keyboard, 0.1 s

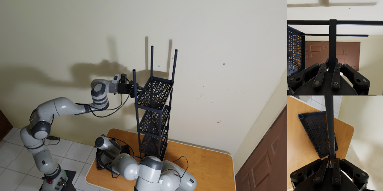R -244 1340 882, 15 86 48, -1 -49 87, 16. L -9 774 934, 98 0 -19, 0 -100 0, 28. Camera 1545, 0 66 75, 100 1 0

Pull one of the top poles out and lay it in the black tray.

R> a3 f13 w5 k1 q1 l1 x16 L> x28
